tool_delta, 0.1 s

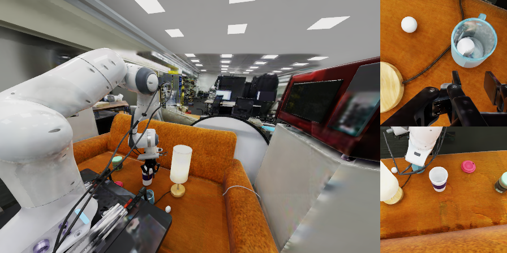R -223 638 593, 15 89 -43, -99 10 -13, 34. Camera 817, 3 35 94, 100 -10 0

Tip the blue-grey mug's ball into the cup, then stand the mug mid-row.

R507489518495506499501
